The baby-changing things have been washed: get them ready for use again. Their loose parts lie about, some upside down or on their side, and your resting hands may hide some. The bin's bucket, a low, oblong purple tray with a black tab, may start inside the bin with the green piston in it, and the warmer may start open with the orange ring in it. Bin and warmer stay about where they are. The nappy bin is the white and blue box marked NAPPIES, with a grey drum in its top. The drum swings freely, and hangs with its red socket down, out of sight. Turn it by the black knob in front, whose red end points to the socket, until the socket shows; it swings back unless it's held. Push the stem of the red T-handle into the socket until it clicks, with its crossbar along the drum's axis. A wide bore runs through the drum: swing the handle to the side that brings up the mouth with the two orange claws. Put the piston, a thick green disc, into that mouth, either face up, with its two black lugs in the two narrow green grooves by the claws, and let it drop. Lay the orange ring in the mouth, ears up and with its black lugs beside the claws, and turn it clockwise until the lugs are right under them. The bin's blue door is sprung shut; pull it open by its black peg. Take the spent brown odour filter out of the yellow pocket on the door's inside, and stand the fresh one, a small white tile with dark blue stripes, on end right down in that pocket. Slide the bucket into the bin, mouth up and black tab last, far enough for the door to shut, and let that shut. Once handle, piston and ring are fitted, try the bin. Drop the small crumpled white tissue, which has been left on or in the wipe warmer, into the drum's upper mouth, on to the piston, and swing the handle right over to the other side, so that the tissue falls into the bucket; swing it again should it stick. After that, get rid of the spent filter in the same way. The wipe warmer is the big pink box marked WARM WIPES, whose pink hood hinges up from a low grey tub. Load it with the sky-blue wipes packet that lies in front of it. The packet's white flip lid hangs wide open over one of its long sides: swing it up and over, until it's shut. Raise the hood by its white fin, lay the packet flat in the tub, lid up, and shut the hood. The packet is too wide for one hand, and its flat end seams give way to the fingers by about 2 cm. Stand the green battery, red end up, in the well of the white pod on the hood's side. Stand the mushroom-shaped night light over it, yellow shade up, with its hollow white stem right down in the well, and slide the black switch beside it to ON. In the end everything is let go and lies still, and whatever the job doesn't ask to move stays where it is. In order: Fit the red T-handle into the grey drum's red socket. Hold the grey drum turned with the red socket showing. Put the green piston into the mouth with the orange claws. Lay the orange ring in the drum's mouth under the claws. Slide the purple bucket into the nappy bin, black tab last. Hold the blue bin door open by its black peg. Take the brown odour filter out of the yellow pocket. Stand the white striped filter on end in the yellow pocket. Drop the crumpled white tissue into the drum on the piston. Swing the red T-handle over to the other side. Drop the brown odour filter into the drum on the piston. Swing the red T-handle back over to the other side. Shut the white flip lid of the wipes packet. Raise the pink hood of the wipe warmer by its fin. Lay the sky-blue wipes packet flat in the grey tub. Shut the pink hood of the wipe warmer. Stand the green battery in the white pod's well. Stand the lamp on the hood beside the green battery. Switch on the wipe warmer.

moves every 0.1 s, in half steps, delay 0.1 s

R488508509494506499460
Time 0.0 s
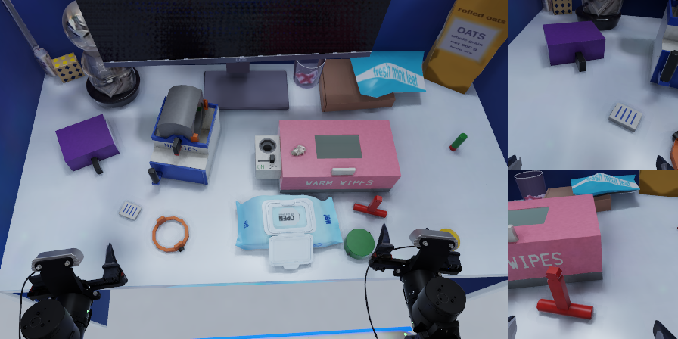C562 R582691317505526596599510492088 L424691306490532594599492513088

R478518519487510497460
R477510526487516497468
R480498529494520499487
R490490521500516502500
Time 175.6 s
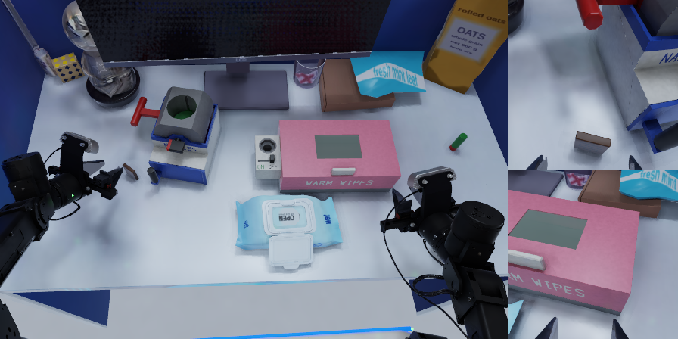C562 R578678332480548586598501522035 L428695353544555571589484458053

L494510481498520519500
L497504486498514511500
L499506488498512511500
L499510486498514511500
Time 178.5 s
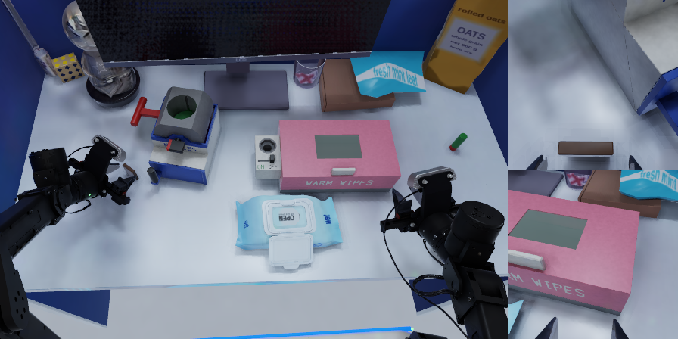C562 R578678332480548586598501522035 L432708356544565562581501441053

L506502509
L503500505
L501498504
L501500504
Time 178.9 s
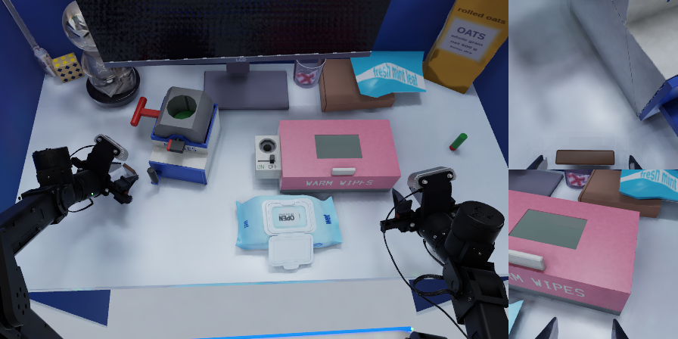C562 R578678332480548586598501522035 L433709357544565562581501441053

L501500504502498498468
L501498504502498498468
L502498502502500500480
L502500500500500500489
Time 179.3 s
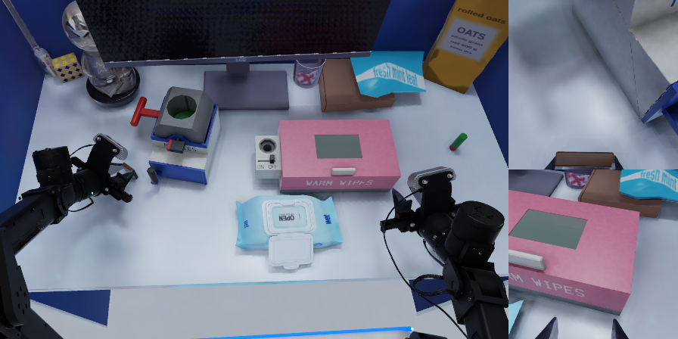C562 R578678332480548586598501522035 L432709358544564563582501442033

L502500500500500500489
L502500500500500500489
L500500500
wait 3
L500468500
L500436502
L501412512502496500490
L500412518500492498490
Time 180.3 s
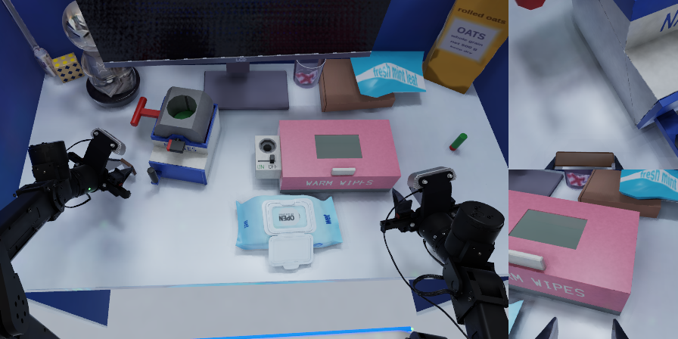C562 R578678332480548586598501522035 L433701359544564564582501442033

L503416524498488498490
L506412527498486498490
L513402530498486498490
L515394529498486498490
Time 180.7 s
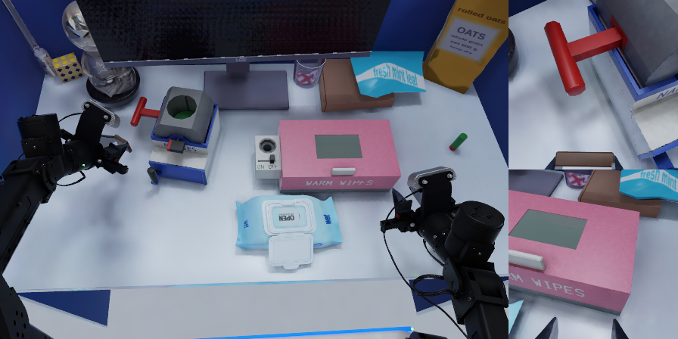C562 R578678332480548586598501522035 L434685365540563567585501448033

L528404526498486498490
L536418525496488499490
L550446522496488499490
L556468522496488499490
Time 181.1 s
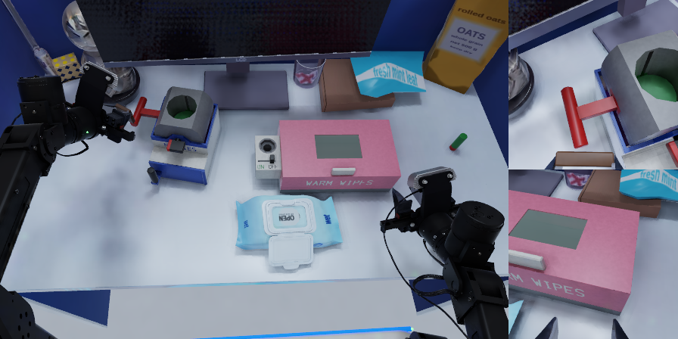C562 R578678332480548586598501522035 L440666371535562570589502454033

L547486518496492499490
L550492520498492500490
L556496522498490500490
L567496524500492500490
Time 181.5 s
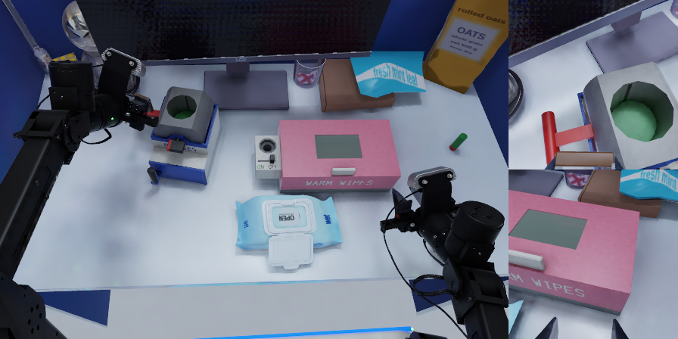C562 R578678332480548586598501522035 L451663374532564570591501458033

L567500524500492500490
L561502525502492500490
L544500521502492500490
L522512518502494500490
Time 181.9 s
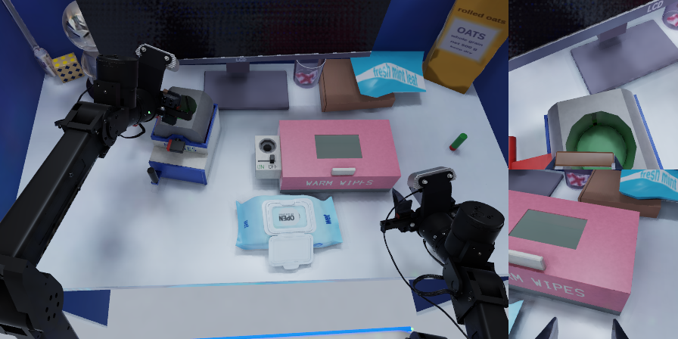C562 R578678332480548586598501522035 L464665378529565570592501461033

L507522515
L503528514
L502520510
L502512508
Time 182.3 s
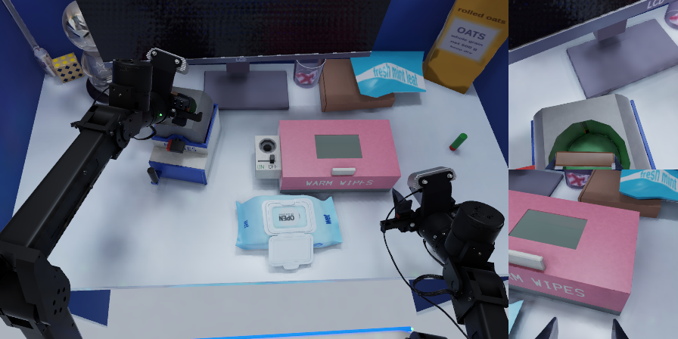C562 R578678332480548586598501522035 L466669380528565571593501463033

L501512506
L501514506
L501514506
L499514506
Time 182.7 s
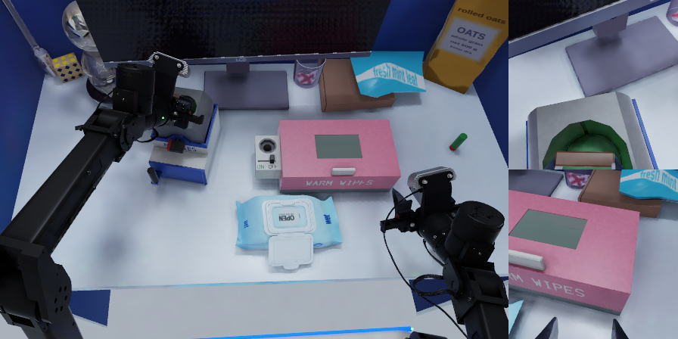C562 R578678332480548586598501522035 L466672380528564571593501463033

L499514506
L499510506
L499504506
L499500504
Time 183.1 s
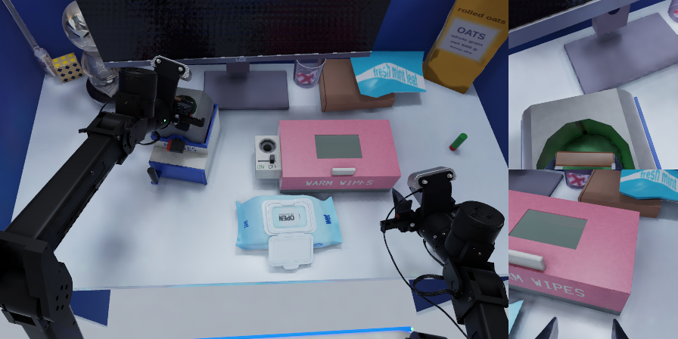C562 R578678332480548586598501522035 L467675381528564571593501463033

L498500502502498500514
L498498502502498500510
L498496502502500500506
L498494502
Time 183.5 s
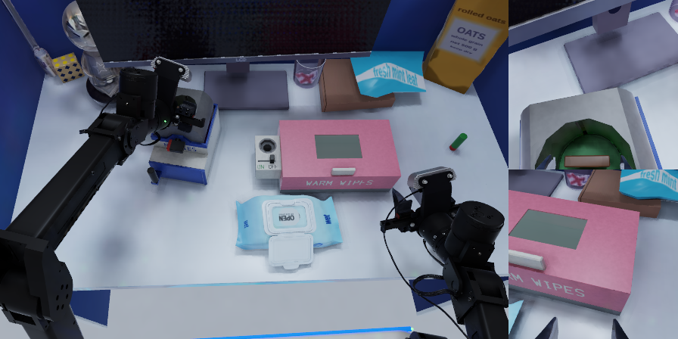C562 R578678332480548586598501522035 L467675381528564571593500463042

L498496502
L500496502
hold
hold
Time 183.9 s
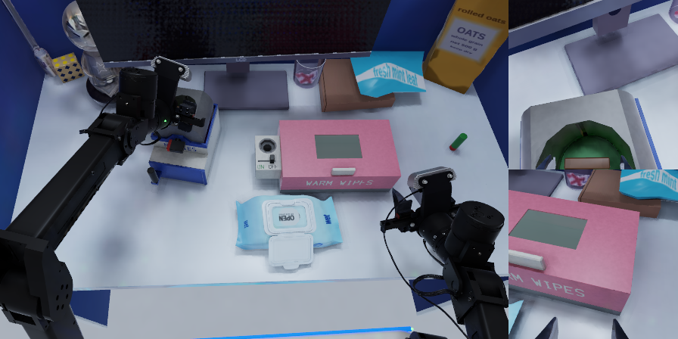C562 R578678332480548586598501522035 L467675381528564572593500463042

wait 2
L495474487
L488450476500498498500
L486448472502492489500
L485462477502488483500
L485490481500482473500
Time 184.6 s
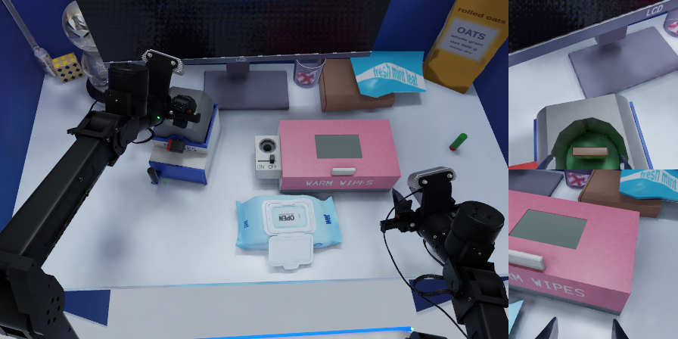C562 R578678332480548586598501522035 L465667378529561574594498465042

L487500487501478467500
L486500491502476463500
L485502495504476462500
L478506495504474462494
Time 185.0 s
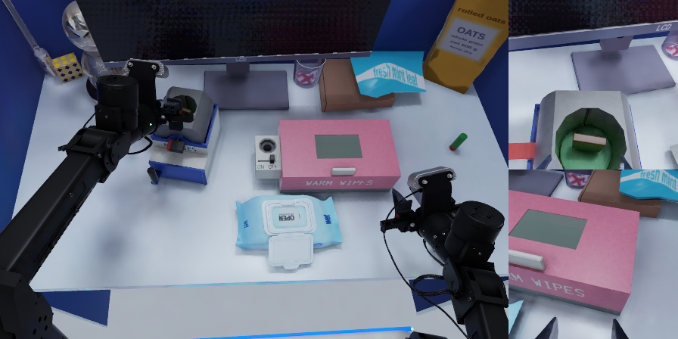C562 R578678332480548586598501522035 L462667375530555578595480478042

L474512496504474462494
L468516495506474462500
L464518496506476462500
L460522495506476462500
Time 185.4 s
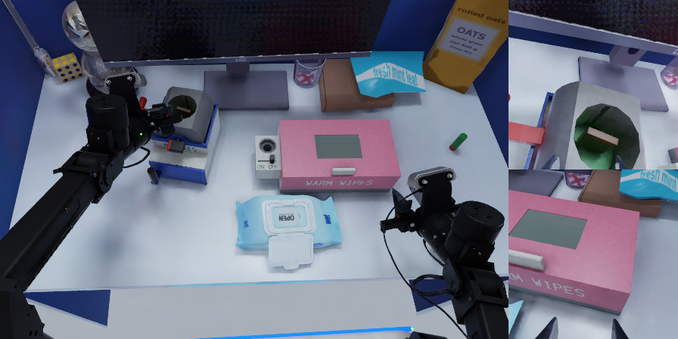C562 R578678332480548586598501522035 L457670374528547584591459493037

L456524496506476462500
L452532494506476462500
L450534495506476462500
L445538494506476464500
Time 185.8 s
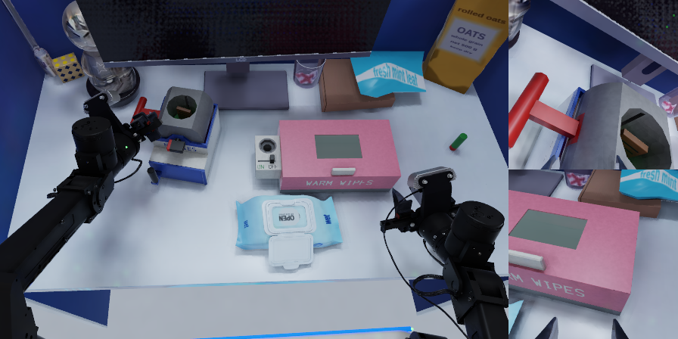C562 R578678332480548586598501522035 L448676373524539589580440505037

L448538495507478466500
L462530496504484474500
L477524509504488481500
L484524520503492485500
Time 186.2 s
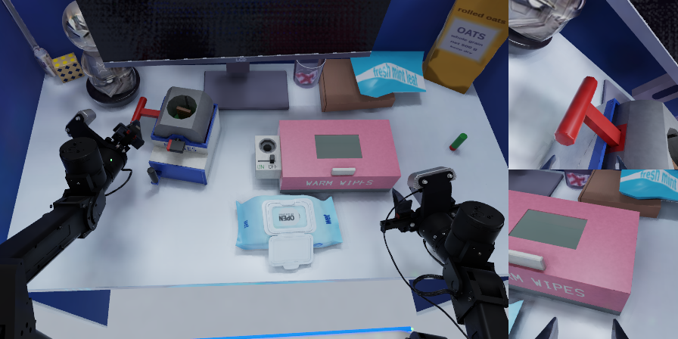C562 R578678332480548586598501522035 L439682372519532593566426512037

L486526518499494488500
L492516518501496494500
L503506522
L504508520
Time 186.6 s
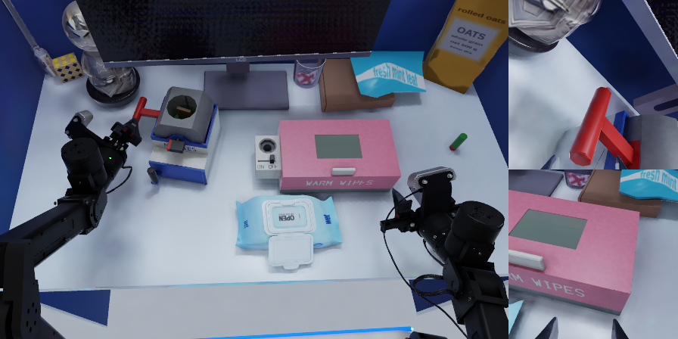C562 R578678332480548586598501522035 L437686375517530594561422513037

L504508516
L502510516
L502510516
L501510514
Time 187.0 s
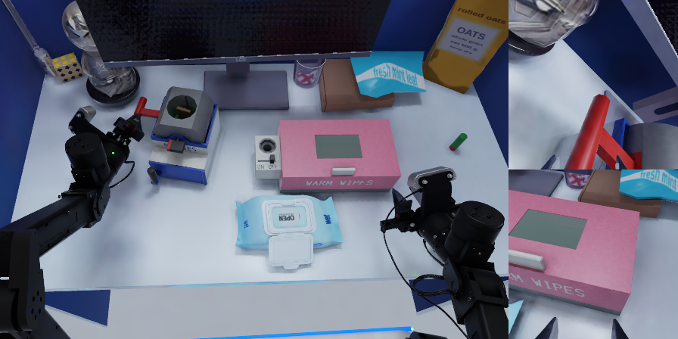C562 R578678332480548586598501522035 L438686379518529594561422513037

L501508512
L499506506
L498506502
L500506500
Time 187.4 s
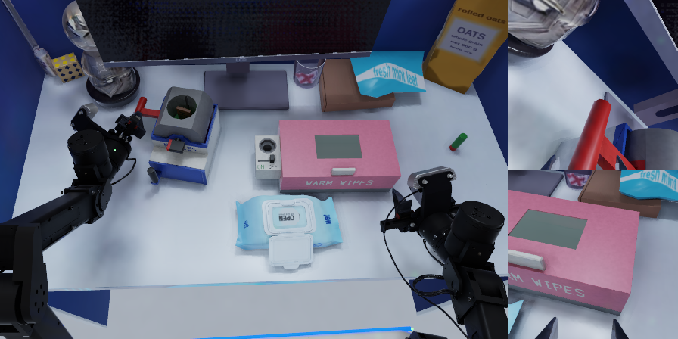C562 R578678332480548586598501522035 L439687380518529594561422513037

L500506500
L498506500
L498506500
L498504500
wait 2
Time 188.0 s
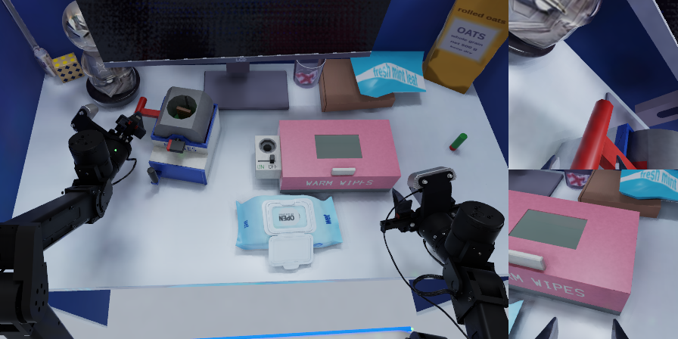C562 R578678332480548586598501522035 L438687381517530594561422514037

hold
L507462496500504510485
L517424492503506522485
L529406491507510533491
L543414492509516539500
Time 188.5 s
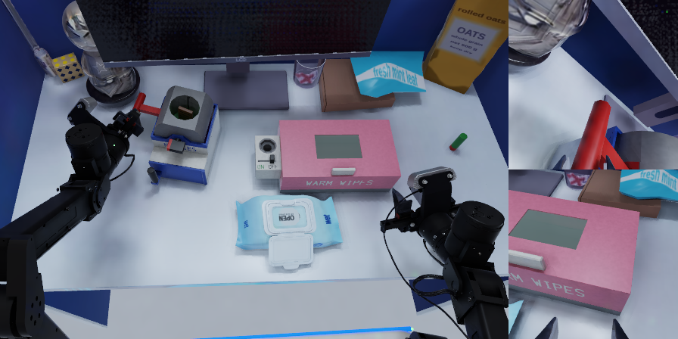C562 R578678332480548586598501522035 L439680380515530594567427513023

L547442489506518544500
L544454488506516544500
L546460488506516544500
L549464489506516544500
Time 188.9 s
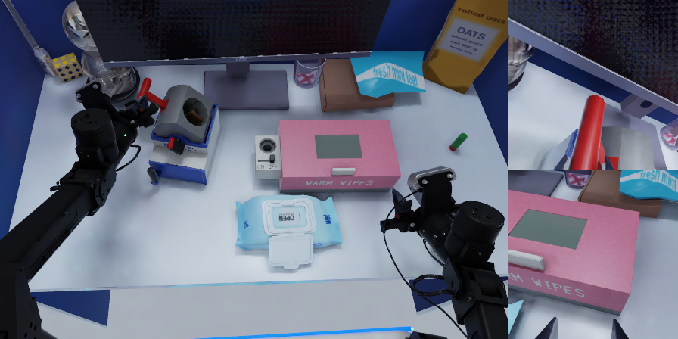C562 R578678332480548586598501522035 L447668379516530594584446502022

L549470489506516544500
L546476488506514544500
L546480488508514545500
L547482489508514545500
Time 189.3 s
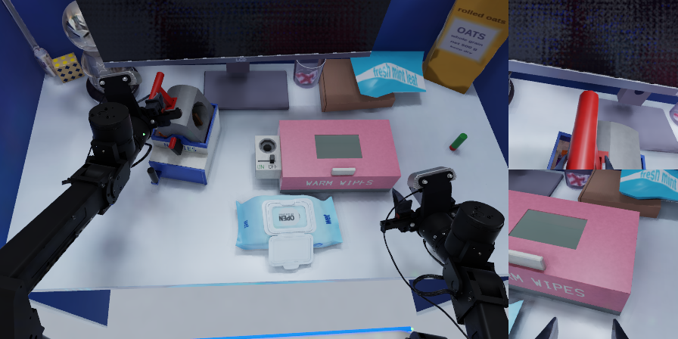C562 R578678332480548586598501522035 L456663378517530594595470493022

L547488489508514543500
L545490490508514543500
L545496490508514545500
L545500492508514545500
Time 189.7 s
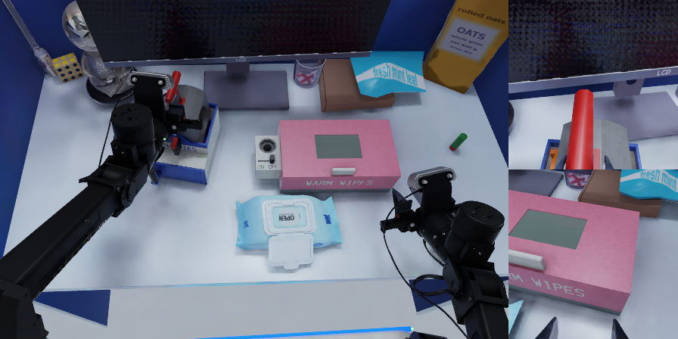C562 R578678332480548586598501522035 L465661376517530594599497483022

L545508492506514546500
L545510492506514544500
L543514492508514543500
L544518494508512543500
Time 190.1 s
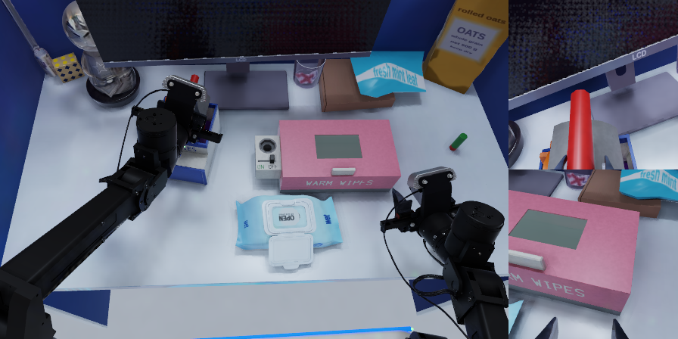C562 R578678332480548586598501522035 L474663374517530594594524475022

L544522494508512543500
L543528492508512543500
L540532495510514543500
L538538496510512543500
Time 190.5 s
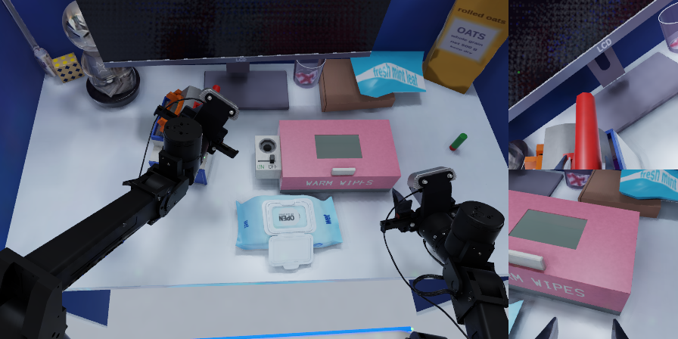C562 R578678332480548586598501522035 L483668373518531593581549468022

L534548494510512543500
L528550496509510539500
L518540498507506529500
L510530500506504519500
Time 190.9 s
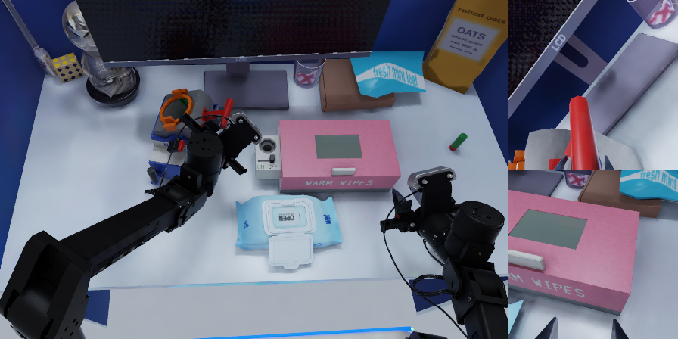C562 R578678332480548586598501522035 L490678371518532593563568464022

L504526501507502513500
L502526502504502509500
L502522502504500507500
L500514502503500505500
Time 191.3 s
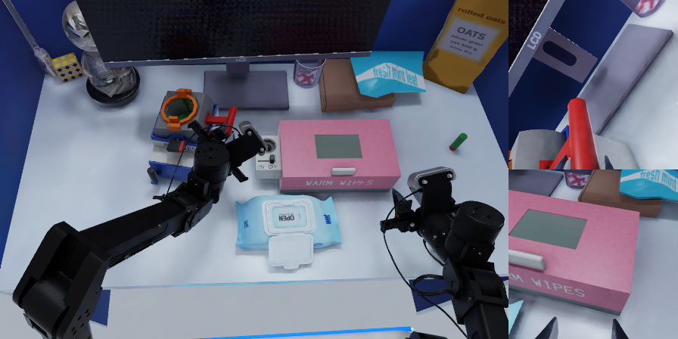C562 R578678332480548586598501522035 L491684371518531593557574464022

L500512500503500505500
L500512500
L500512500501500506500
L502512500
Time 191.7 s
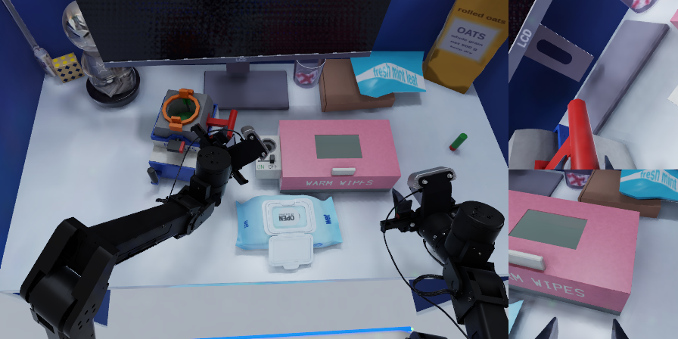C562 R578678332480548586598501522035 L492687371518531594554576465022

L502508500503502503500
L500504500
hold
hold
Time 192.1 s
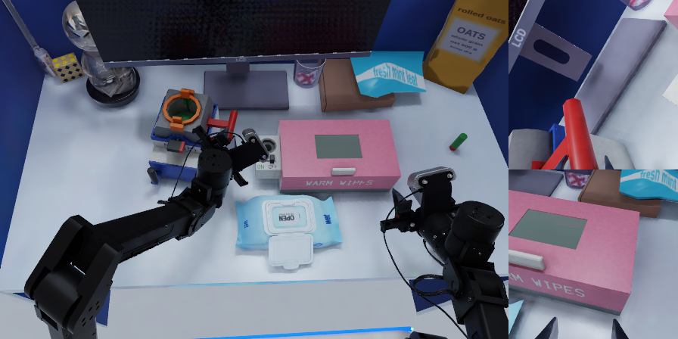C562 R578678332480548586598501522035 L492688371517530594553578465022

hold
hold
L495492470498500500514
L491484443498502500514
L495480450500502498508
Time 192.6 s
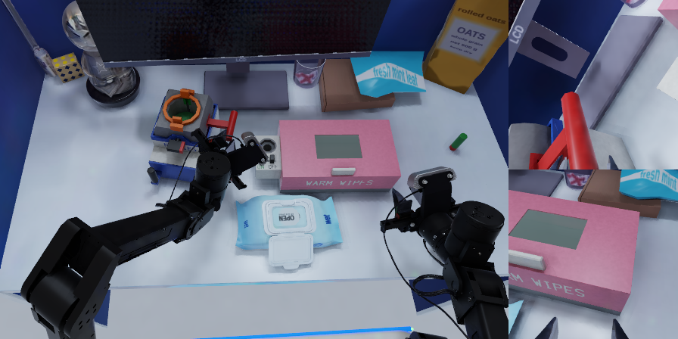C562 R578678332480548586598501522035 L491688368518531593552578464031

L501490451492508494465
L503504440483516489465
L511510430476524485479
L517516431472530484500
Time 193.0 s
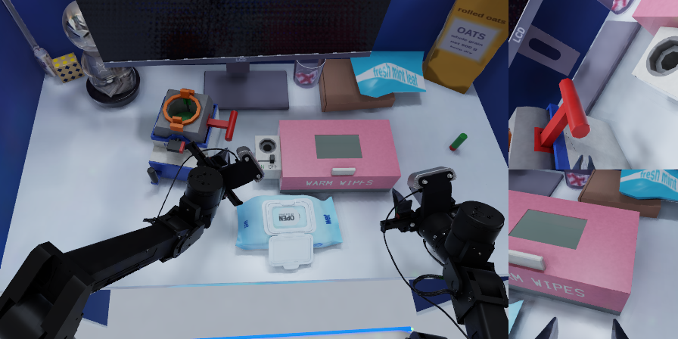C562 R578678332480548586598501522035 L491686357525535590552574457001

L517524431469532482500
L517524429469532482500
L517524429469532482500
L518522426469532482500
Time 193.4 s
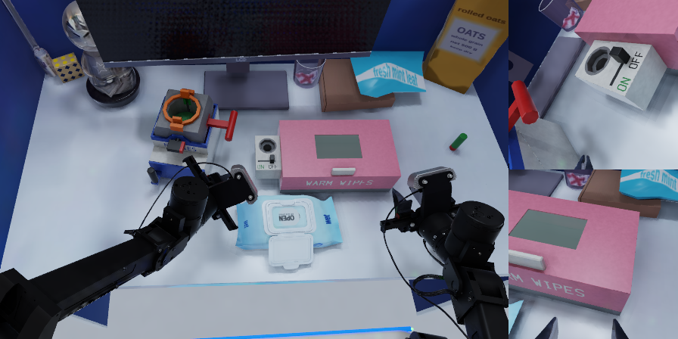C562 R578678332480548586598501522035 L494689344546545576548559435000

L516522427469532482500
L516522427470532484500
L518522426470532484500
L518522424469532482500
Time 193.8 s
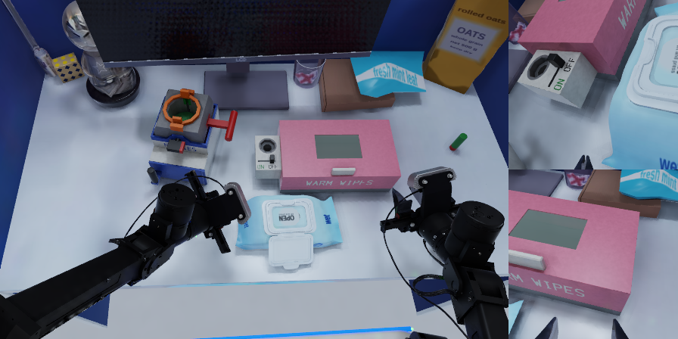C562 R578678332480548586598501522035 L497693332565551556539541418000

L515520423469532482500
L515518423469534482500
L515516429472532484500
L513516438474528485500
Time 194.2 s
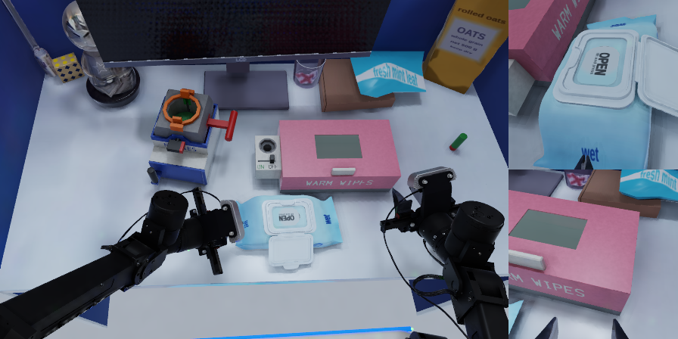C562 R578678332480548586598501522035 L500696319579551533525522406000

L510514446477522489500
L506510464484514493500
L504508470487512495500
L504510472487510495500
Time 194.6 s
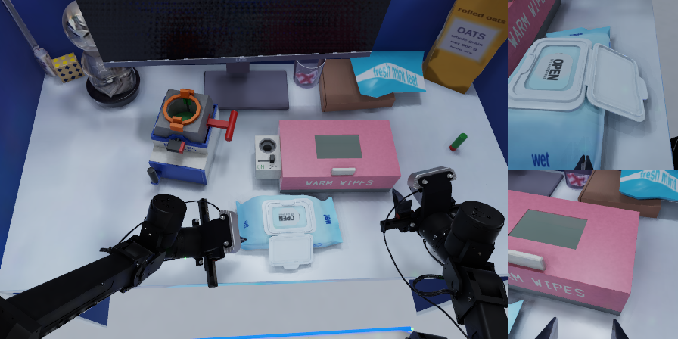C562 R578678332480548586598501522035 L501698311585549519515512402000

L504510470487512495500
L504506472489510496500
L503504475489510496500
L503508475489510496500
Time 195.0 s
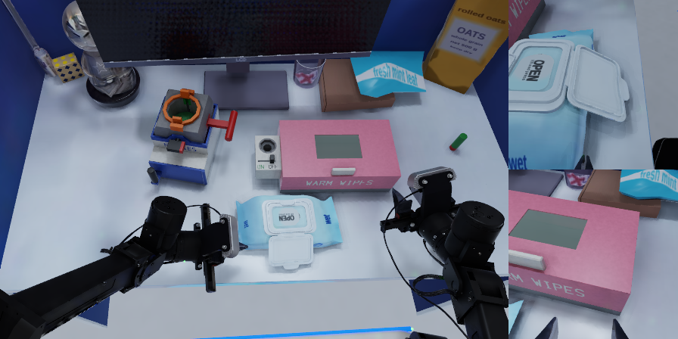C562 R578678332480548586598501522035 L502699308587547512510506401000

L504508474488510494500
L503506477491508496500
L503502485493506497500
L500500492496504499500
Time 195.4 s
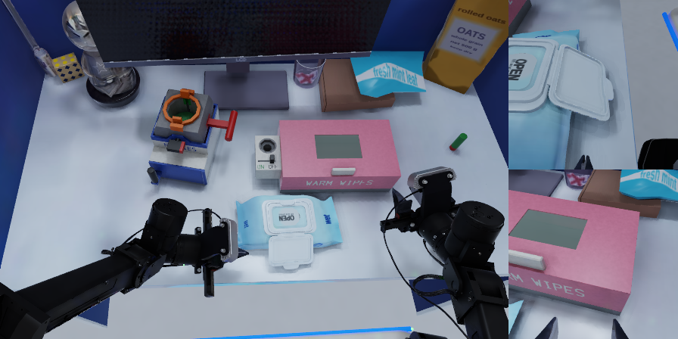C562 R578678332480548586598501522035 L502700305589546507507502400000

L500500492
L500500492
L501500494
L501500496
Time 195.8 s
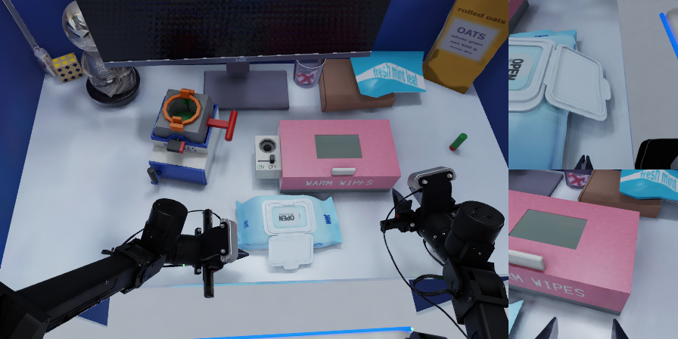C562 R578678332480548586598501522035 L502700304589546506506501400000

hold
hold
hold
L515526501
L529552502
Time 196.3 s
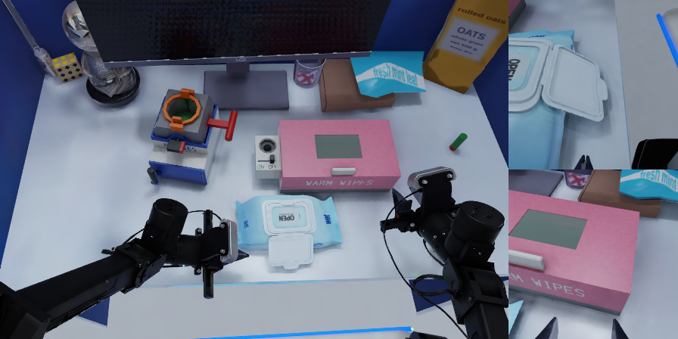C562 R578678332480548586598501522035 L503700304589545504505500400000

L523542503
L525538509
L529546512
L537544510
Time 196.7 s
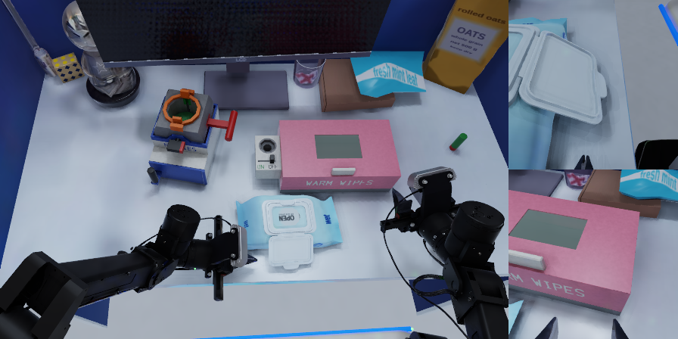C562 R578678332480548586598501522035 L508709304589545503504499400000

L542522513
L544506513
L541504511
L525504509
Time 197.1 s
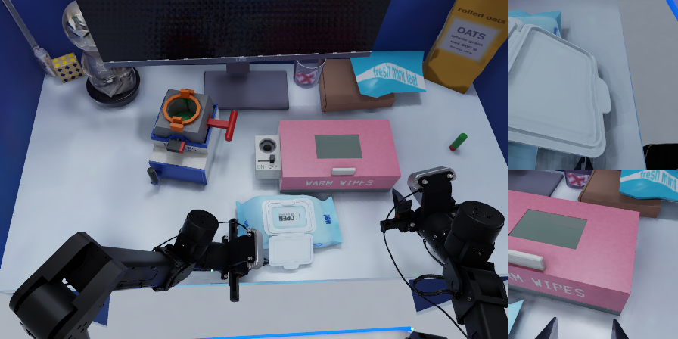C562 R578678332480548586598501522035 L516714304589545503503500400000

L508500508
L508476500501496504500
L514452491500496508500
L518434496501498512500
